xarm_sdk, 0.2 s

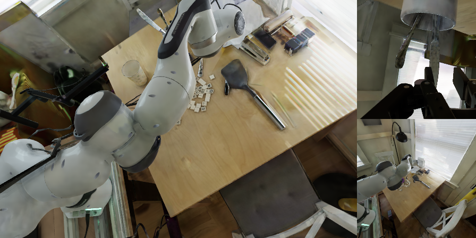R 509 511 179, -59 71 -39, -72 -68 -14, 31. Camera 552 -198 868, -17 41 -90, 92 -27 -29
arm.set_servo_cartesian([509.4, 511.4, 179.2, -159.6, 65.5, -28.0])
arm.set_gripper_position(293)

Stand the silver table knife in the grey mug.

arm.set_servo_cartesian([512.2, 511.9, 179.4, -160.5, 65.7, -28.7])
arm.set_gripper_position(290)
